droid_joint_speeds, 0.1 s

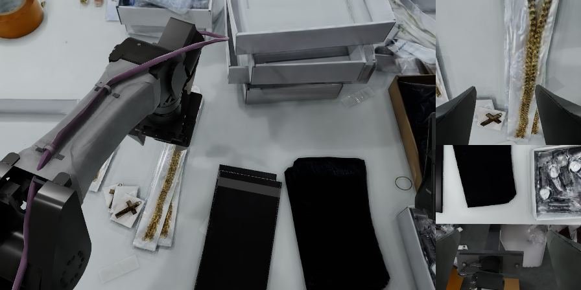R joints -10 86 111 -88 -5 -10, 274 -270 304, 45 1 -89, 3 -100 1, 87. L joints -18 131 116 -63 -10 -8, 446 114 69, 25 11 -96, -13 -98 -15, 59. Camera 108 -15 703, 47 3 -88, 7 -100 0

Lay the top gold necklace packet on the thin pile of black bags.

[0.00, 0.00, 0.00, 0.00, 0.00, 0.00, 0.00, -0.02, 0.13, 0.13, -0.04, 0.01, 0.04, 0.33]
